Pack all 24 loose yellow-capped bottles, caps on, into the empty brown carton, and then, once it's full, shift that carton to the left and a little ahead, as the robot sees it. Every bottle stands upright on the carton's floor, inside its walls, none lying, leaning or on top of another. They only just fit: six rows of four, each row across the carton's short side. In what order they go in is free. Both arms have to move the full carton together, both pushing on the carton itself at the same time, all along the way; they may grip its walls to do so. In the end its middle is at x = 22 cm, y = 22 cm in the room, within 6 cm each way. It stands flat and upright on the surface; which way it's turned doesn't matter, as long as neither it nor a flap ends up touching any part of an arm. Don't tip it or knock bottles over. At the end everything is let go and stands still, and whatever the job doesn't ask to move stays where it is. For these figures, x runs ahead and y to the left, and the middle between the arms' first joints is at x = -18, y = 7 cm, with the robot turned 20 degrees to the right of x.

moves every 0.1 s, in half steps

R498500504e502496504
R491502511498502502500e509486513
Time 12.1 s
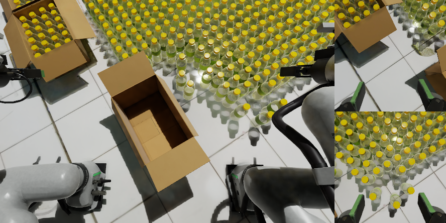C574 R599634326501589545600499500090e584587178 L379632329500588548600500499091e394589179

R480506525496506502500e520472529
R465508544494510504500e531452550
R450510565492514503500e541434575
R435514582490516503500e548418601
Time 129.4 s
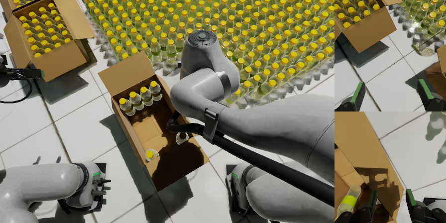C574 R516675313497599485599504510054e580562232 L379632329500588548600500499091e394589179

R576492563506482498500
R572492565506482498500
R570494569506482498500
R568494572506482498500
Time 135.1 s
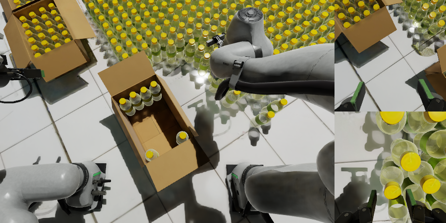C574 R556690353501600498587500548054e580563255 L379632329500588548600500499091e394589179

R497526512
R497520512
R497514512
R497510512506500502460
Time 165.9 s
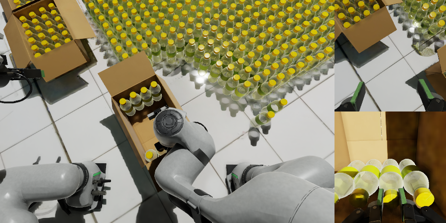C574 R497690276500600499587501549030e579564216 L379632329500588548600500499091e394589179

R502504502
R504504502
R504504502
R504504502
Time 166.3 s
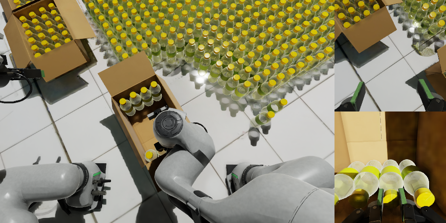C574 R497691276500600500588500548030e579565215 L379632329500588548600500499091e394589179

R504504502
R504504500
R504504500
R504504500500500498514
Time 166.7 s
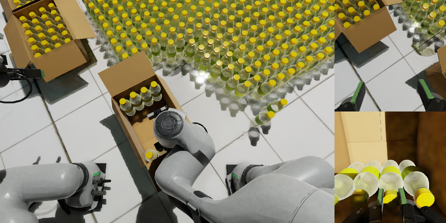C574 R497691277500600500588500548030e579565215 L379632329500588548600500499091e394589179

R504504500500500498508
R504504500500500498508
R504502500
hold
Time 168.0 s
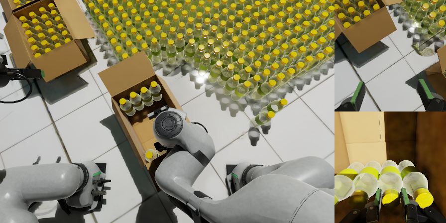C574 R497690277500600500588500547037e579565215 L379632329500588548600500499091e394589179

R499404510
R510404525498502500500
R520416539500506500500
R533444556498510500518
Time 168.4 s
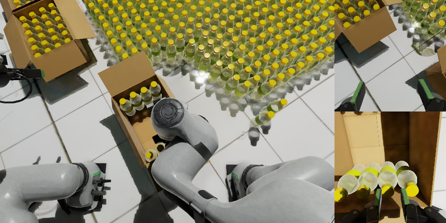C574 R497678282500600501590500544038e582566211 L379632329500588548600500499091e394589179

R540468569498510500518
R543484577496512498516
R543492579496512498507
R539496579494512500500
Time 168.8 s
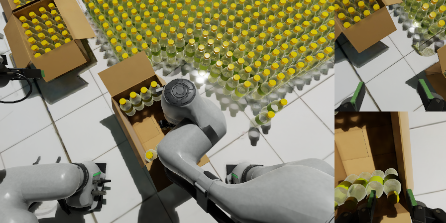C574 R504675295500600503593499536055e581565212 L379632329500588548600500499091e394589179

R535498578494510500500
R531498582494510500500
R529500584494510502500
R527500586494512502500
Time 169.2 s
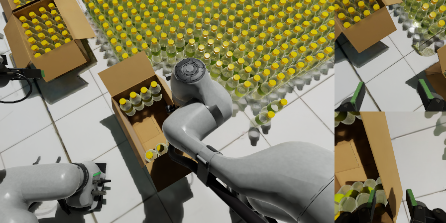C574 R511675307501600502596498528055e578564218 L379632329500588548600500499091e394589179

R527502588496512502500
R524502590496512502500
R522504590496512504500
R522504590496512504500
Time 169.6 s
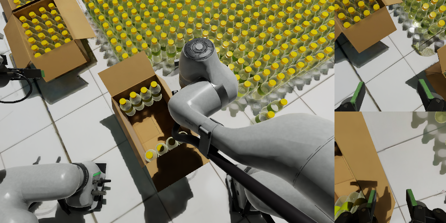C574 R517674320501600501598498521055e576563226 L379632329500588548600500499091e394589179

R522504592496514504500
R524504592498514502500
R522504592498516502500
R522506592498516502500
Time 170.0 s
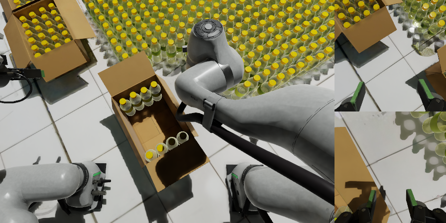C574 R523674333501600501599498514055e575562235 L379632329500588548600500499091e394589179

R522506592498516504500
R522506594498516504500
R522508594498518502500
R522508596498518502500
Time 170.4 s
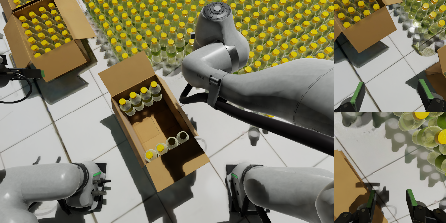C574 R529674346501600501600499506055e575562245 L379632329500588548600500499091e394589179

R522510594496518502500
R522512594496518502500
R524512594496518502500
R526514592496518502500
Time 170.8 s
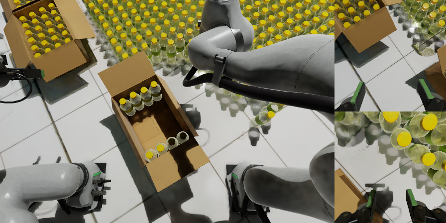C574 R534675360501600502600499497055e577564256 L379632329500588548600500499091e394589179

R525516588494516502500
R514514563494512502500
R513518555494512502500
R509518547494512500500
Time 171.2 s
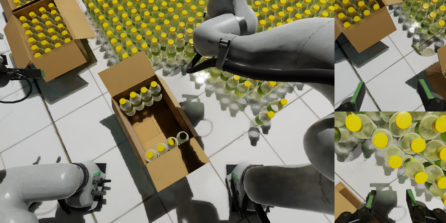C574 R538676370500600502600501490055e578566265 L379632329500588548600500499091e394589179

R511518543494510500500
R506514528494508500500
R504514524494508500500
R505514520494510500500
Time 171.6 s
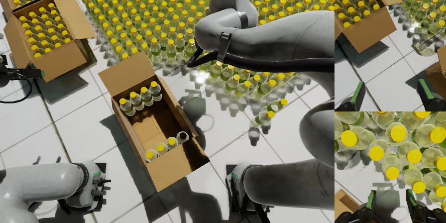C574 R540678376499600502599501486055e579568270 L379632329500588548600500499091e394589179

R505512518494510498500
R503512512494508498500
R501512510494506498500
R499514510494506500500
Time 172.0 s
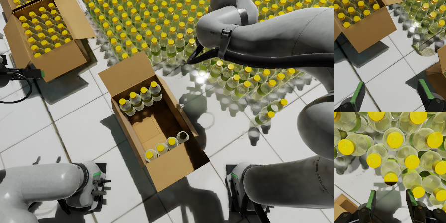C574 R541679378500600502598501483055e579569272 L379632329500588548600500499091e394589179

R501516510494506500500
R501518510494506500500
R501518508494504498500
R498514504496504498500
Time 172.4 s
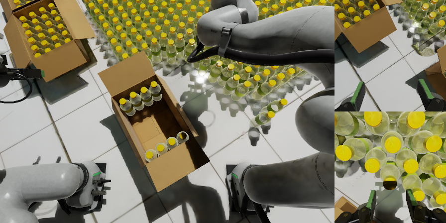C574 R542680380500600502598501481055e579570274 L379632329500588548600500499091e394589179

R496510500
R494508498
R494506498
R494506498
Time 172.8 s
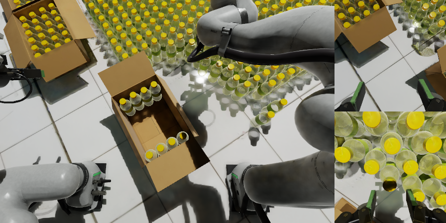C574 R542681381500600501598501480055e579571275 L379632329500588548600500499091e394589179

R494506498
R494504498
R496502498
hold
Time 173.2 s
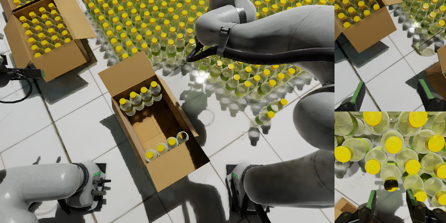C574 R541681380500600500598500479055e579571276 L379632329500588548600500499091e394589179

hold
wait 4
R500514500
R500530502
R500540504
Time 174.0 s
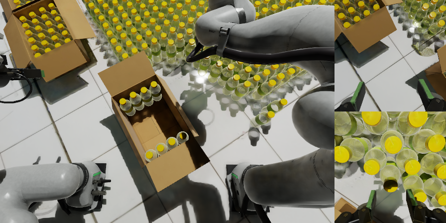C574 R542683380501600499598499479055e579572277 L379632329500588548600500499091e394589179

R498544504
R496540506
R496536508
R496532506
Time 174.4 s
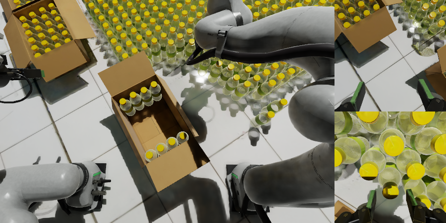C574 R542688380501600498598498480055e579573279 L379632329500588548600500499091e394589179

R498530504
R498526504
R498524502
R498518500
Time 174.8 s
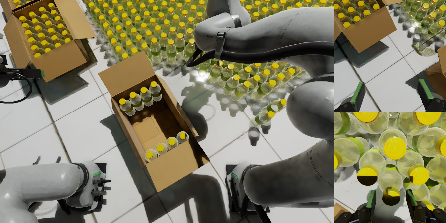C574 R541691380501600498598498480055e579574281 L379632329500588548600500499091e394589179

R498514500
R498510500504500502460
R500506500504500502460
R500506500504500502460
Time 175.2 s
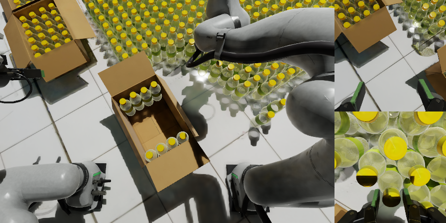C574 R541692380501600498598498480039e579574281 L379632329500588548600500499091e394589179

R500506500506500502460
R498504500504500502466
R500504498504500502470
R500504498502500502470
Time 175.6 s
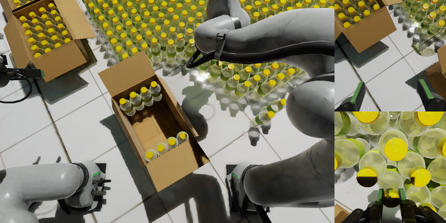C574 R541692381501600499598499479030e579574281 L379632329500588548600500499091e394589179

R500504498502500502470
R500504498
R500504498
R500504498
R500504496
R497488490
R493470482
R480442471502506502490
R466414460502510502490
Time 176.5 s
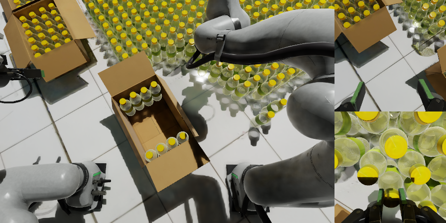C574 R540691380501600499598499479030e578573279 L379632329500588548600500499091e394589179

R445378444502516502490
R432354432500520500490
R448380441498514500490
R444380436498516500490
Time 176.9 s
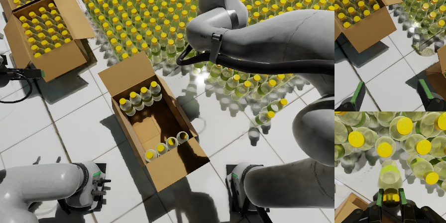C574 R531676374501600501596499471030e576569270 L379632329500588548600500499091e394589179

R440380434498518502490
R430368431496520502490
R418352431496520502490
R439382450498514502490
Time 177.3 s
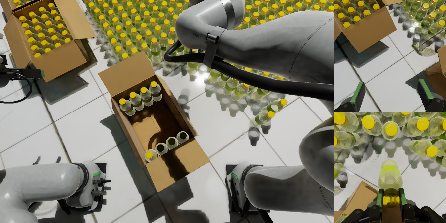C574 R522660366501600501593499463030e575566262 L379632329500588548600500499091e394589179

R439380452498514504490
R437378452496516504490
R424370441496520504490
R408360432496520504490
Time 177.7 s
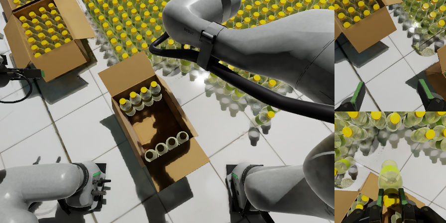C574 R512645360501600502589500455030e574565257 L379632329500588548600500499091e394589179

R429392443496514502490
R437410446496514502490
R445426450494516502490
R439434448494518504490
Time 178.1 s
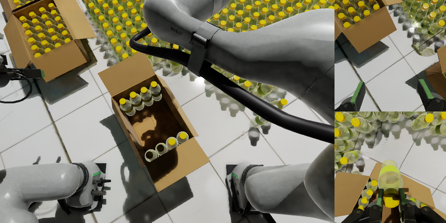C574 R503634353501600502586500448030e572564254 L379632329500588548600500499091e394589179

R432436442494520504490
R422446437496520504490
R418456433496520504490
R418468433494520502490
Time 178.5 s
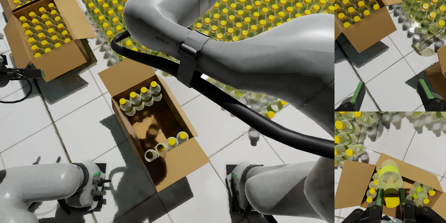C574 R492629345501600502580501440030e571564253 L379632329500588548600500499091e394589179

R418478433494520502490
R420486437494520502490
R420492441494520502490
R419496443494520502490
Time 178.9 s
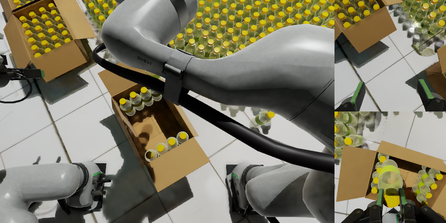C574 R480630335500600501573501432030e569565253 L379632329500588548600500499091e394589179

R419498445496520500490
R419502447498520500490
R419504449498520500490
R417504449498520502490
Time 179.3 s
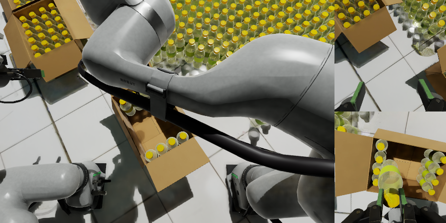C574 R469633325501600500565499424030e566566255 L379632329500588548600500499091e394589179

R415506453498520502490
R417506455500518504490
R420504461500516504490
R434500470500514504490
